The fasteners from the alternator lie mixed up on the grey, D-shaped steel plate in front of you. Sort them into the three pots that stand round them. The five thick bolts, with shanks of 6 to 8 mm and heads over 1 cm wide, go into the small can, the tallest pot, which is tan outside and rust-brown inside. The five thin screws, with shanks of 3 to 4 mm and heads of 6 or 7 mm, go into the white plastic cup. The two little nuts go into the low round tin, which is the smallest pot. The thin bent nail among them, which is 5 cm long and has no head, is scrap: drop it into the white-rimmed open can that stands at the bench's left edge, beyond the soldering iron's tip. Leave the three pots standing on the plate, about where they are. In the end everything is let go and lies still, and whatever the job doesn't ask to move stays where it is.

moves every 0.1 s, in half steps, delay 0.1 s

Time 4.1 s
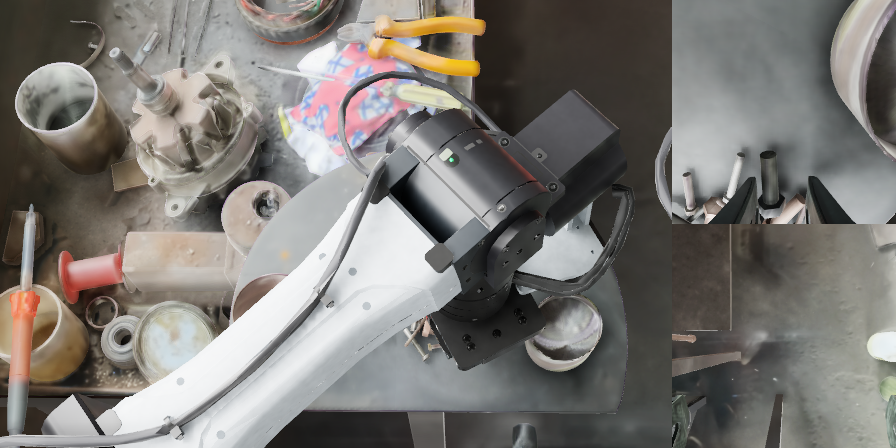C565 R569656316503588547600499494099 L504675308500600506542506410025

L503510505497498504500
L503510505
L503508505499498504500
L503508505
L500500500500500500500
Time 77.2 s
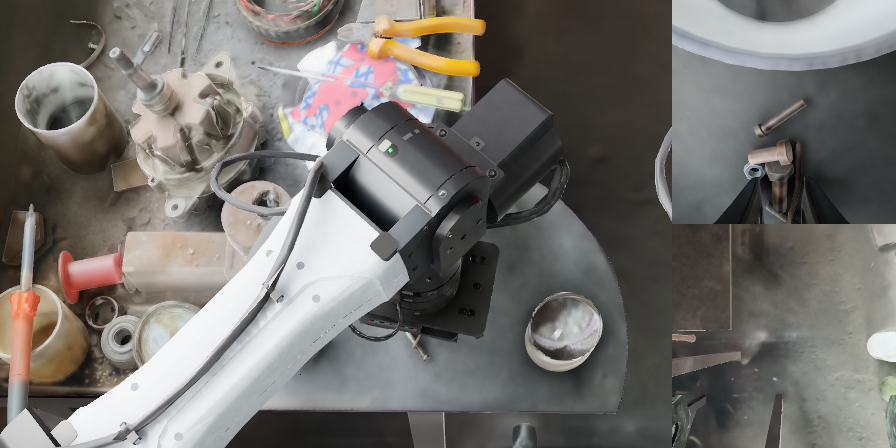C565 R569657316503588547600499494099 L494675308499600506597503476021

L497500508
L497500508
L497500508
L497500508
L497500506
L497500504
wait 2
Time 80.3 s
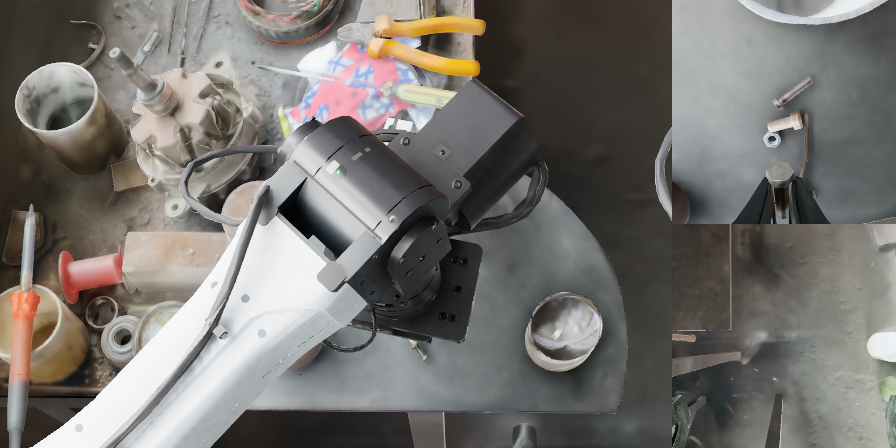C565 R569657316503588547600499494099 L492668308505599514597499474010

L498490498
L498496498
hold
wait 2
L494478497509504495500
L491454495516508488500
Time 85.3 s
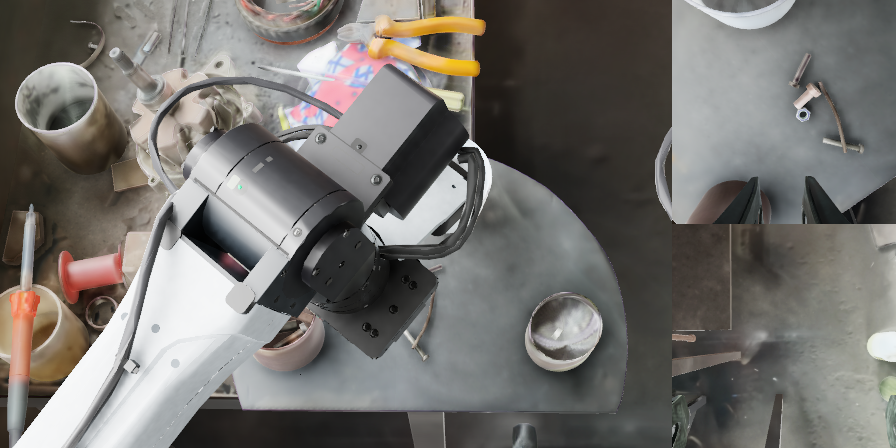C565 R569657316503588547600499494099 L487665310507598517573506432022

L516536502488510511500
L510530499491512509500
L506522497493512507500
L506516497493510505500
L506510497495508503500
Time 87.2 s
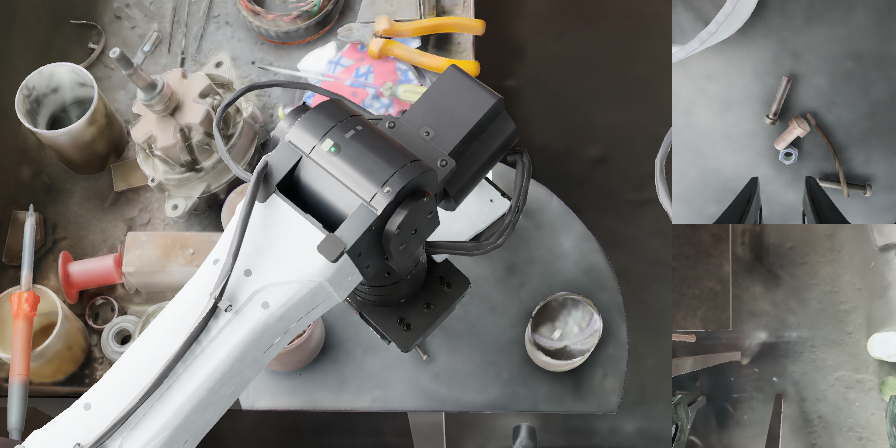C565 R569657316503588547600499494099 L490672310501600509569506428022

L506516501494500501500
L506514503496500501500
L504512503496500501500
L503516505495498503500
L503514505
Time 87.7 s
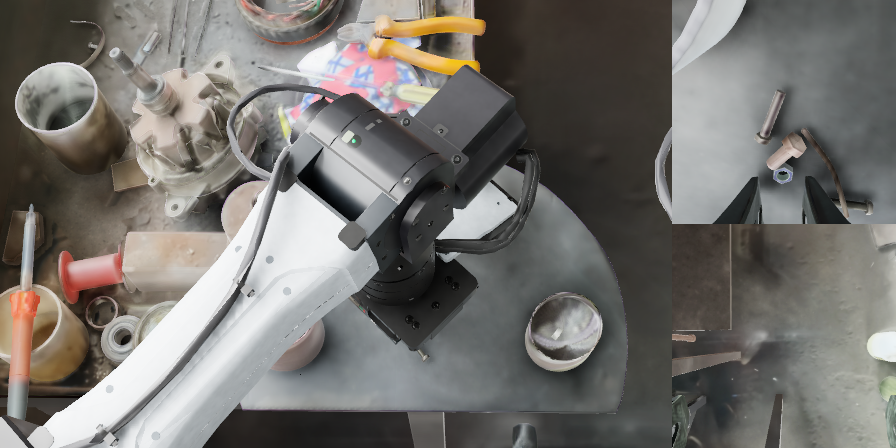C565 R569657316503588547600499494099 L491675311499600505569504427022

L501512504497498504500
L500500500500500500500
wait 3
L500500500500500500495
L500500500500500500495
L500500500500500500494
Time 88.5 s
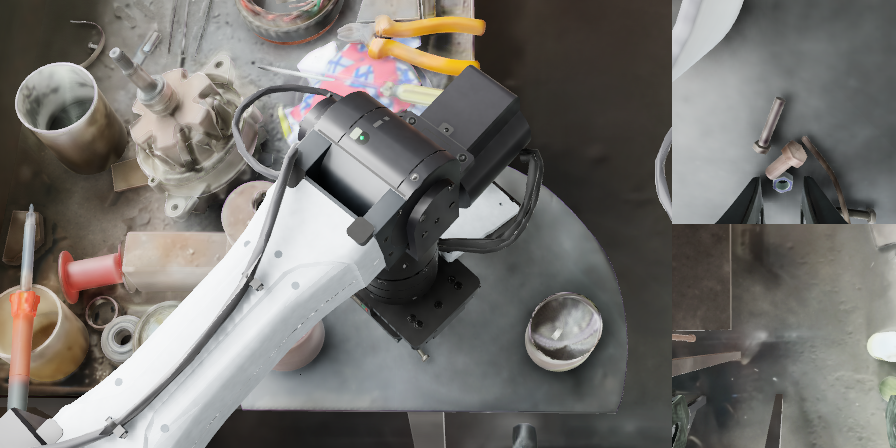C565 R569657316503588547600499494099 L491676311499600504569504427018

L500500500500500500494
L500500500500500500494
L500500500500500500495
L500500500500500500495
L500500500500500500495
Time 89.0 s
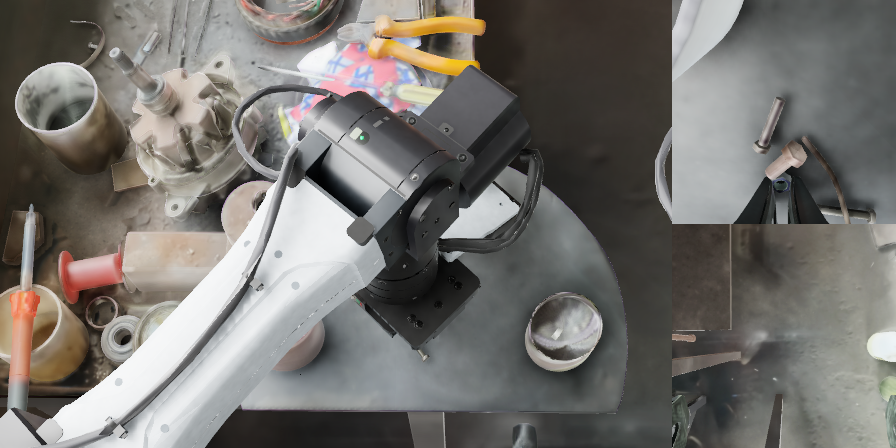C565 R569657316503588547600499494099 L491676311499600504569504427008

L500500500500500500495
L500500500500500500495
L500500500500500500495
L498488498503500496507
L497476495507500493500
L493454493512500487500
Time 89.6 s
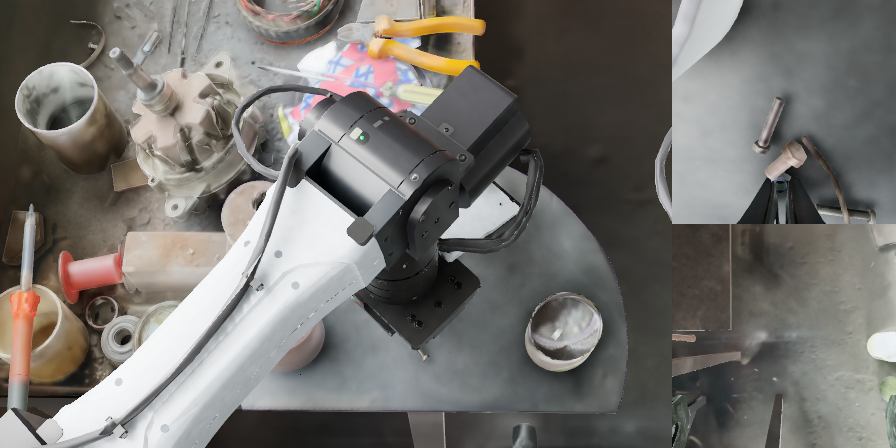C565 R569657316503588547600499494099 L491676311499600505568504427008

L487434488519500482500
L489436488518500484500
L491450493514500488500
L496468497509500491500
L498476500507500493500
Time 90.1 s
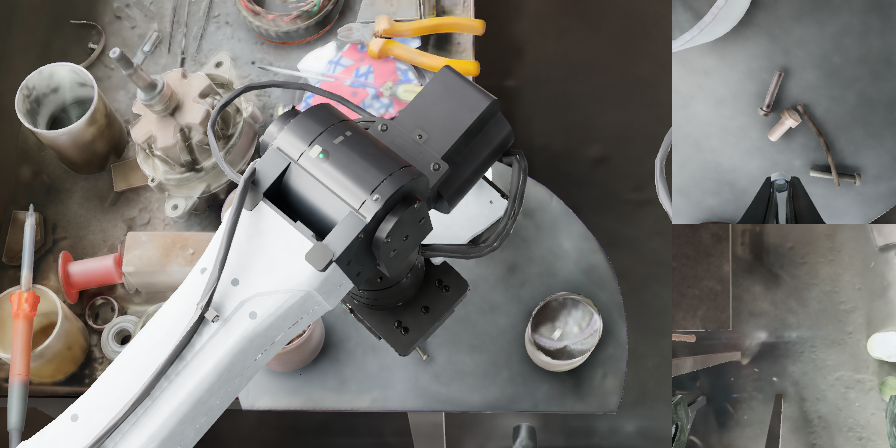C565 R569657316503588547600499494099 L490670310504599510568504427008

L496476499507498495500
L496476499507498495500
L496476499507498495500
L496482499507498495500
L498490500
hold
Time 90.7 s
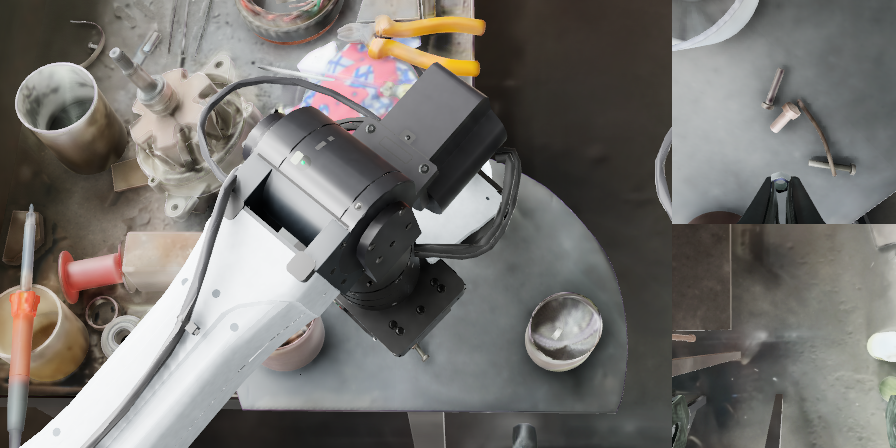C565 R569657316503588547600499494099 L490667309507599513569505427008

hold
L500504502
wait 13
L517494496500500498500
L533486492503502494500
L560480486505502491500
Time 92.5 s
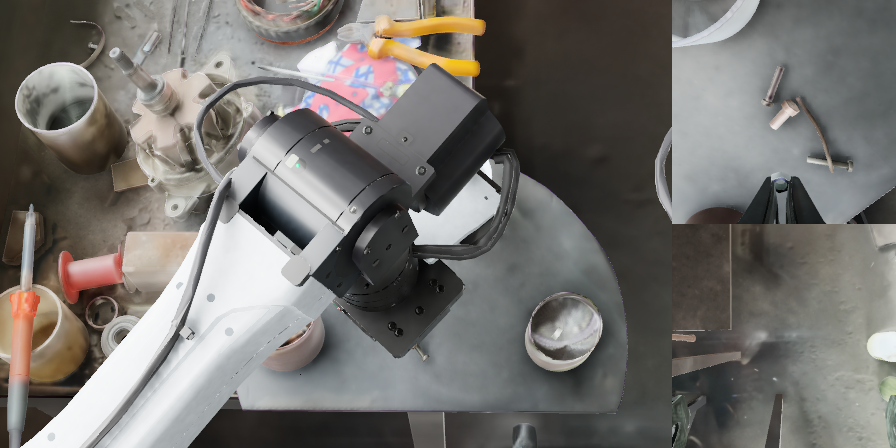C565 R569657316503588547600499494099 L493666308508599513568504427008

L575478482508500489500
L571482485505498491500
L572486488505496491500
L576486488505494491500
L570488487505496493500
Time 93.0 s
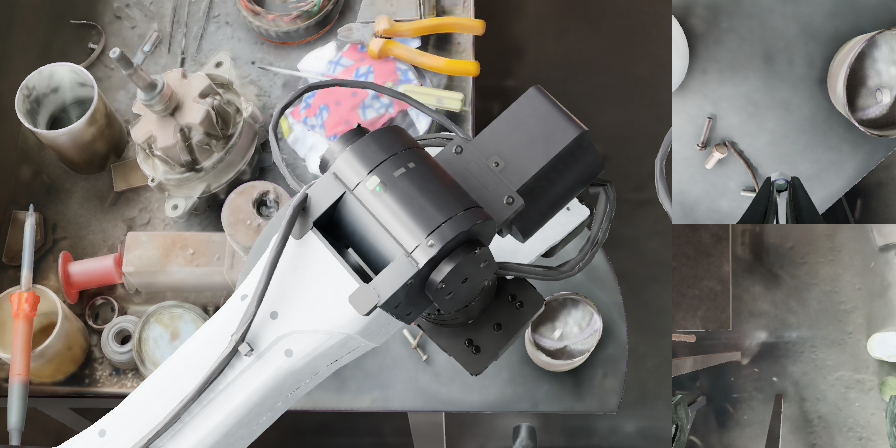C565 R569657316503588547600499494099 L507663305514598516567502426008

L564496493503494494500
L553502495503494496500
L545504496
L533502496
L522508501502498500500
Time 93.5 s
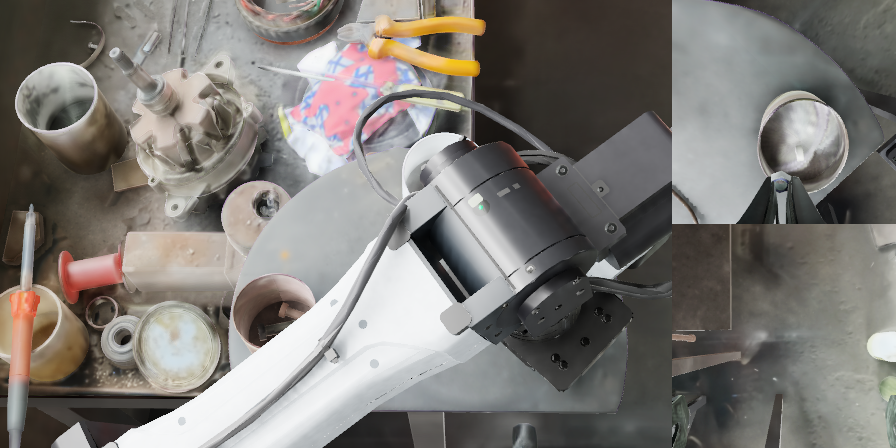C565 R569657316503588547600499494099 L519664303517597516568500427008

L514512502500498502500
L512516504499498504500
L514518502499500504500
L512514502
L510514501499500504500
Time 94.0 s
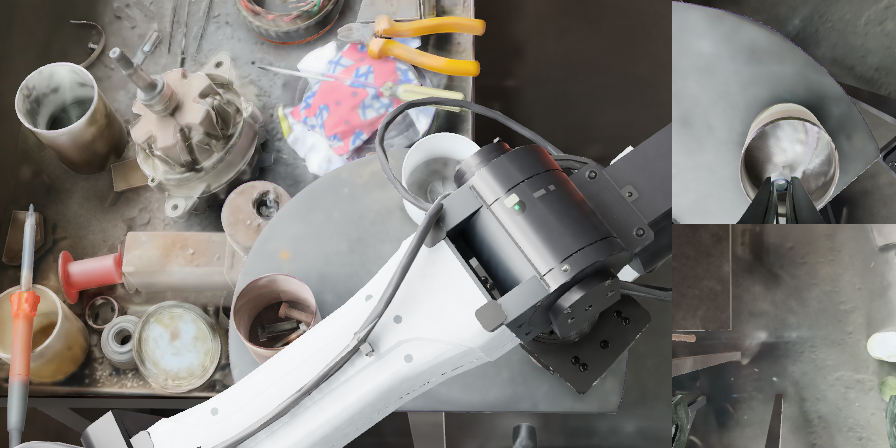C565 R569657316503588547600499494099 L520667303514598514569501427008

L508516503
L508518503499500506500
L506512503499500504514
L506508503502502502506
L504502501
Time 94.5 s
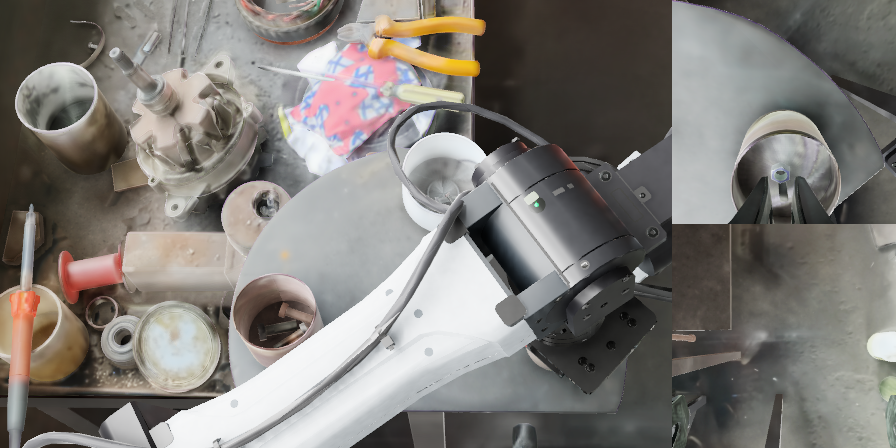C565 R569657316503588547600499494099 L520670303512598513569501428017

hold
hold
hold
hold
hold
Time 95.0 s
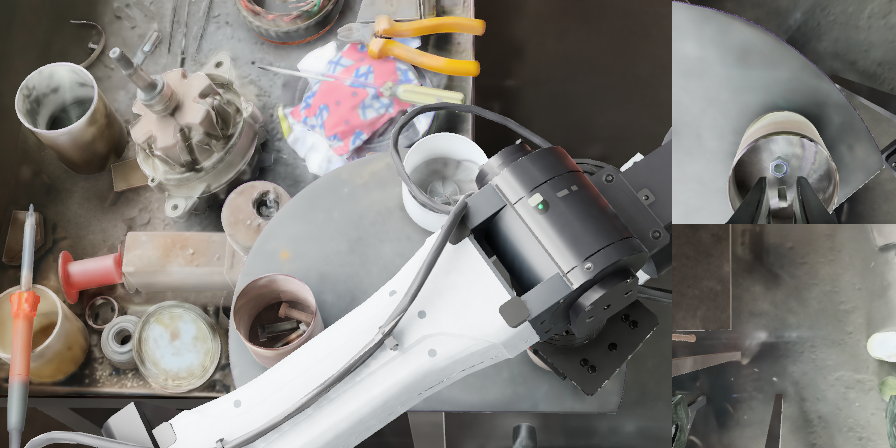C565 R569657316503588547600499494099 L521670303512598514569502427014

hold
hold
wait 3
L500492500502504498500
L498482500505510497500
L494458497509520491500
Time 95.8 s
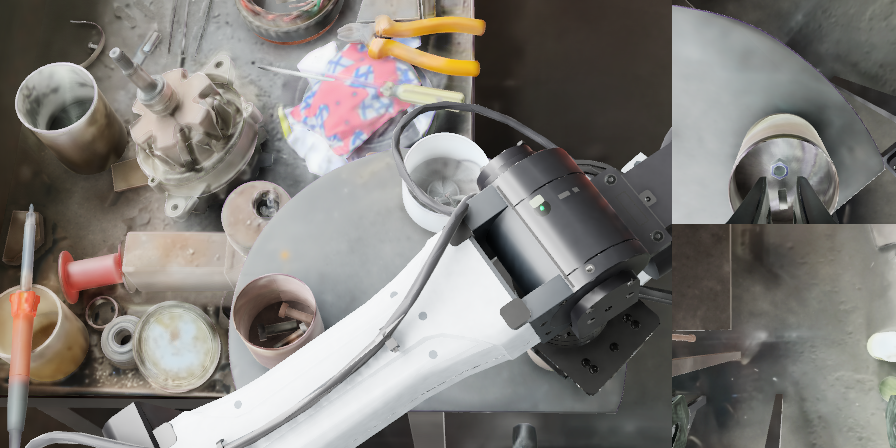C565 R569657316503588547600499494099 L521670303512598514567503426014

L493434495516528486500
L461418505520532487500
L431408515522534487500
L401442527516536500506
L377492540506534517506
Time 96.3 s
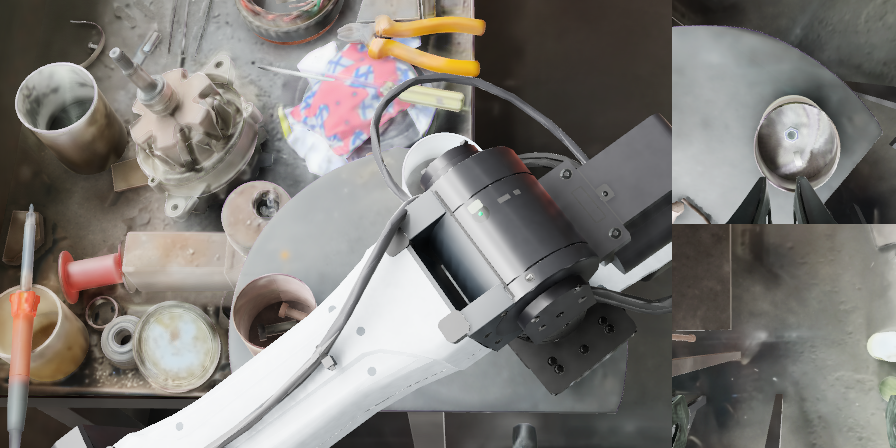C565 R569657316503588547600499494099 L514659305519596521555507416016

L386534537496536528500
L401550531490540531500
L423542520491542525500
L438530514491544519500
L455518506492538513500
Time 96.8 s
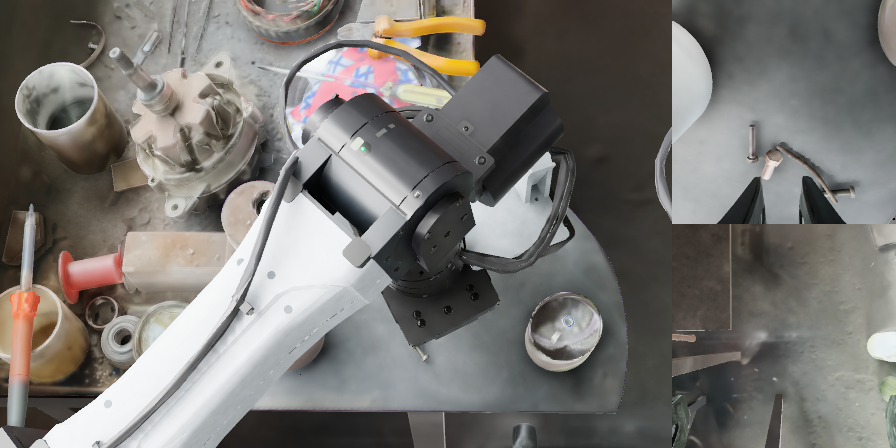C565 R569657316503588547600499494099 L496670313503599513535511407019

L467512504493532509500
L478510499493522507500
L482510496493516505500
L486506496494508503500
L486504496494504501500
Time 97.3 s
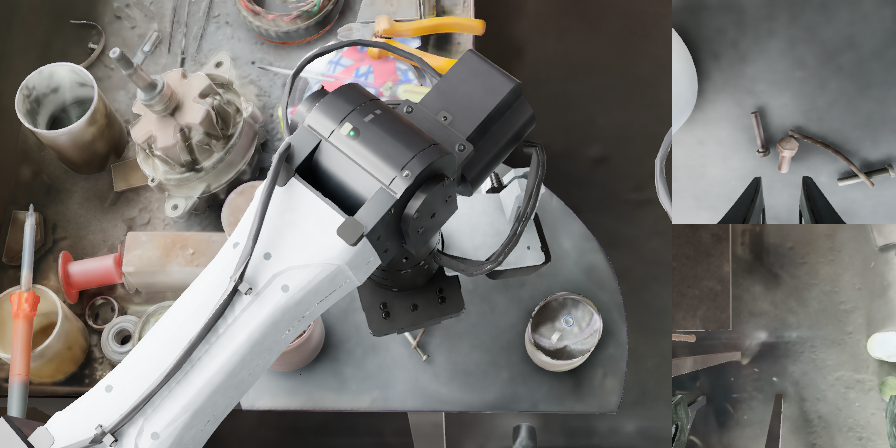C565 R569657316503588547600499494099 L493672314500599510520510403019

L488502496
L488502496
L491502495
L493502495
L497500495
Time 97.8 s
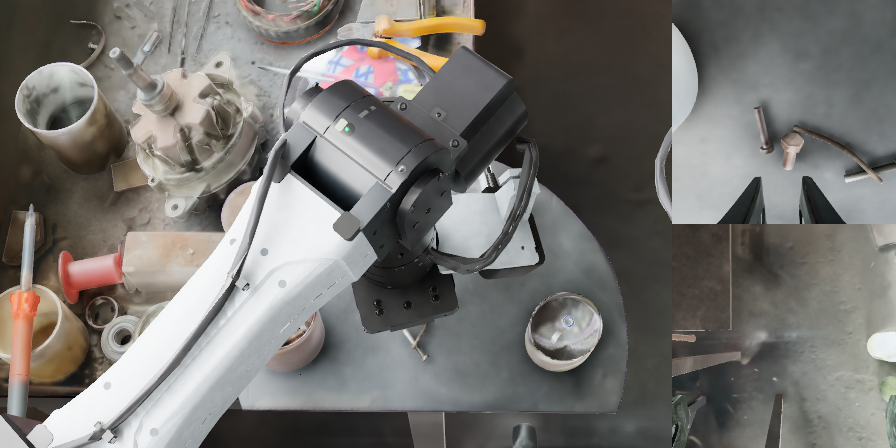C565 R569657316503588547600499494099 L492672314500600509520509402019

L499500496
hold
hold
hold
hold
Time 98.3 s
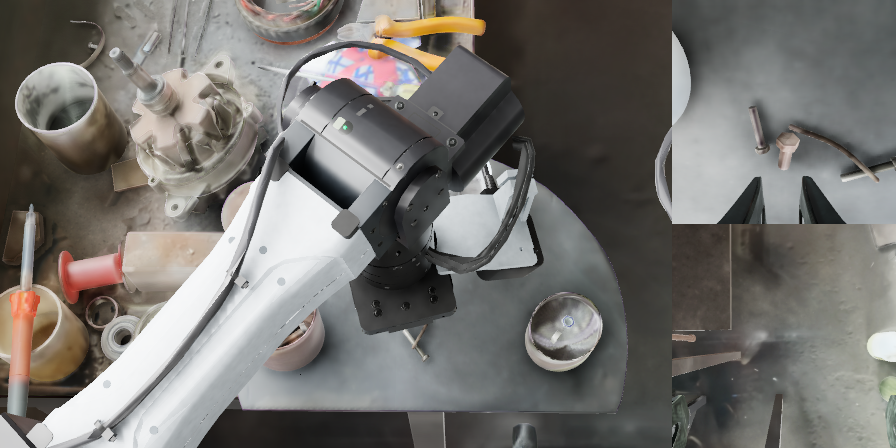C565 R569657316503588547600499494099 L492672314500600508520508402019

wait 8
L500504500498500502500
L500510500495498503500
L502514500495498503500
L506516503495498503500
L505520505493498505500
L507526507493498505500
L509526507493498505500
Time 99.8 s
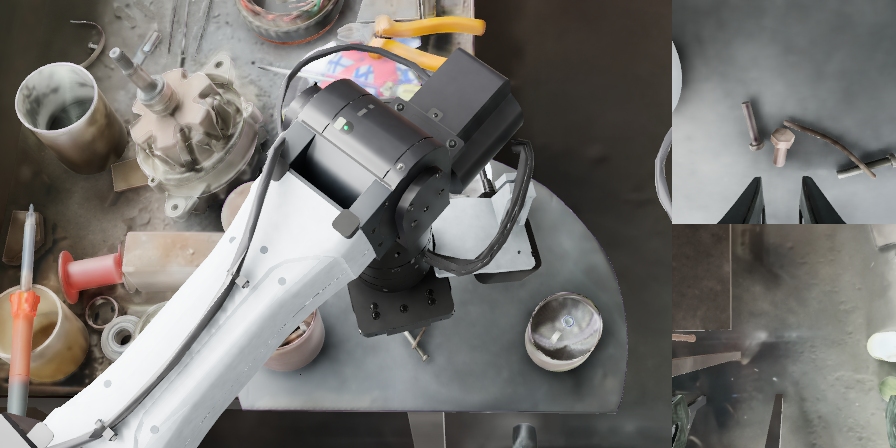C565 R569657316503588547600499494099 L491673313499600506520507402019

L507528507491498505500
L507528507491498505500
L509528507491498505500
L509528507493500507500
L509528507493500507500
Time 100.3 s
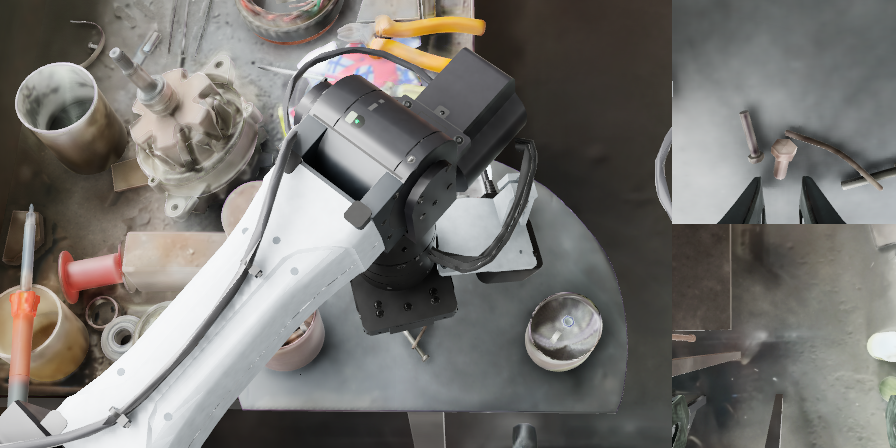C565 R569657316503588547600499494099 L492675313497600504520505402019

L509526507493500505500
L509526507493498505500
L500500500500500500500
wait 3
L502502500500500500495
L500502500500500500495
L500502500500500500494
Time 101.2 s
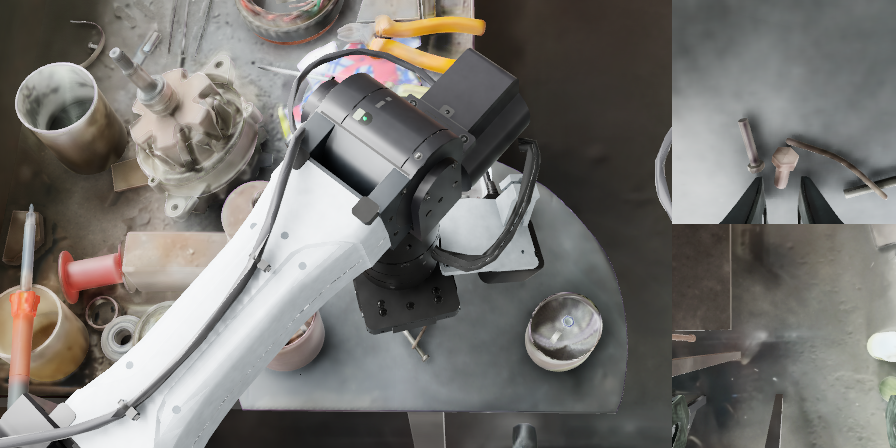C565 R569657316503588547600499494099 L492676314497600504520504402015

L500502500500500500494
L500500500500500500495
L500502500500500500495
L502502500500500500495
L500500500498500500495
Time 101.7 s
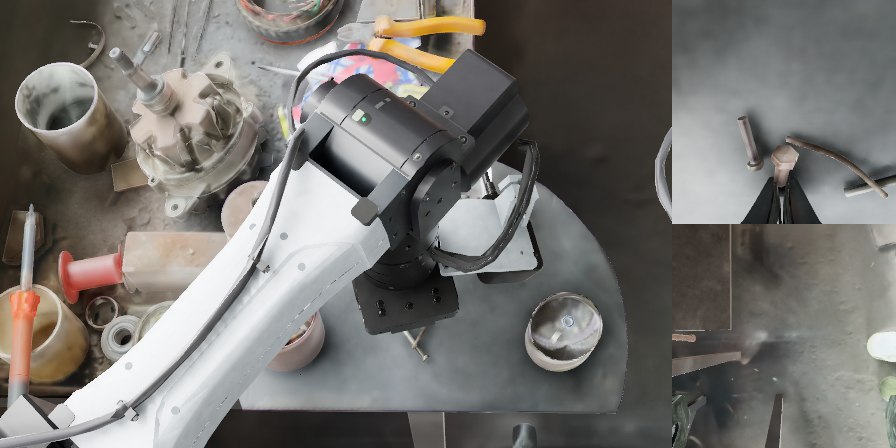C565 R569657316503588547600499494099 L492676313497600504520504402004

L500500500
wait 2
L502488500503500496507
L500476498507500493500
L495456493514500490500
L491434489518500484500
L493442491516500486500
L496460497512500489500
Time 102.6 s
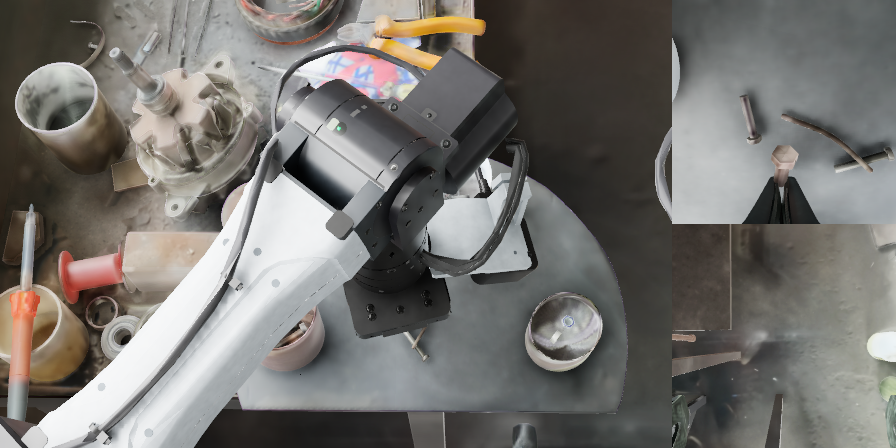C565 R569657316503588547600499494099 L490670312502600508520508402004

L502478502507500495500
L502484502505500497500
L501484504506500497500
L503484505506500497500
L502486502
L500488502
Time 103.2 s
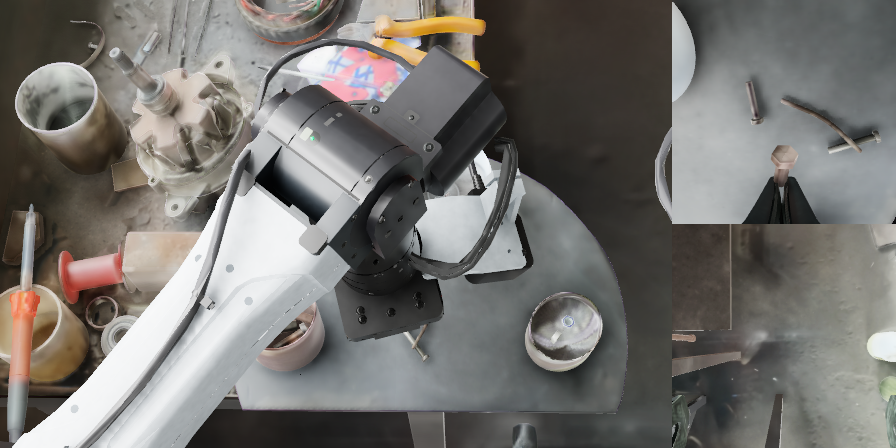C565 R569657316503588547600499494099 L490668312504599510521509403004

L500492500
L500494500
hold
hold
hold
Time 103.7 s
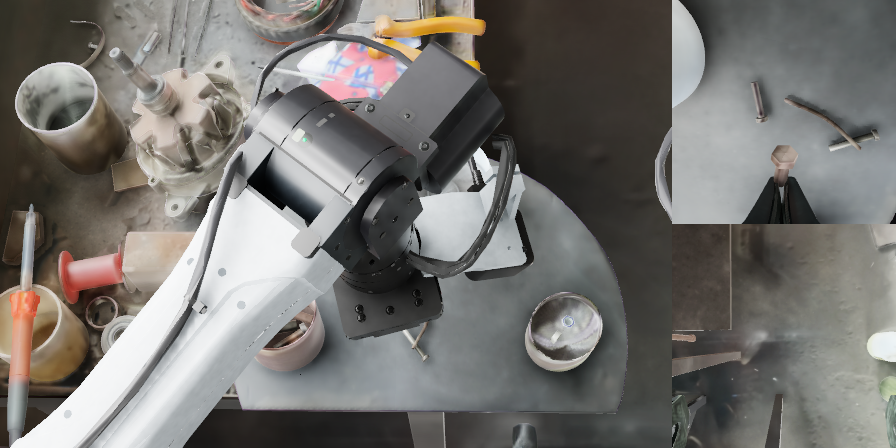C565 R569657316503588547600499494099 L490667312505599512521510403004

hold
L498486498506506499500
L494470497514512498500
L481446493527520498500
L470428486535528499500
L452430483538532505500
L440440484539534511500
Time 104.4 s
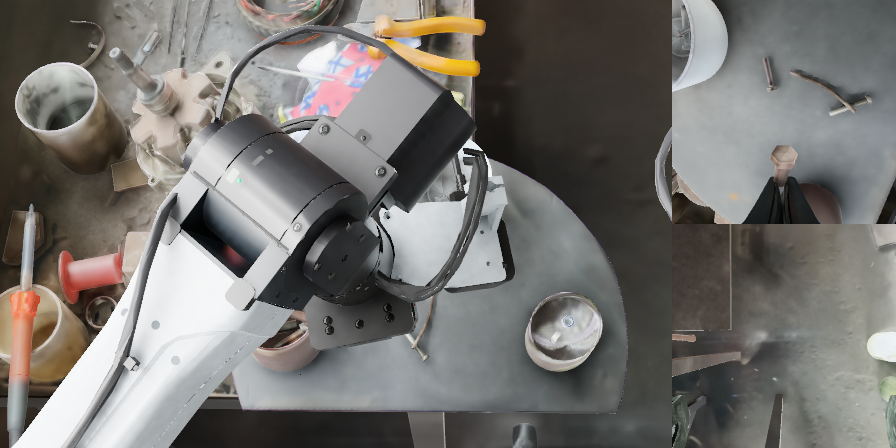C565 R569657316503588547600499494099 L485655309510596527512526404004

L429462484533532521500
L425482486528532528500
L450500497519522527500
L453524504508524533500
L452544510501522538500
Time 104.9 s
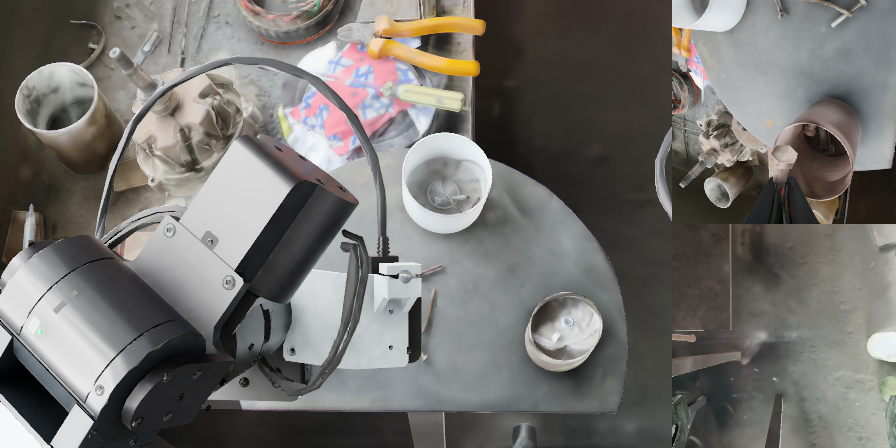C565 R569657316503588547600499494099 L472648304505590544491544411004

L462544511497518534500
L480544513494520531500
L494548517490520529500
L500554518486520528500
L502548518487514524500
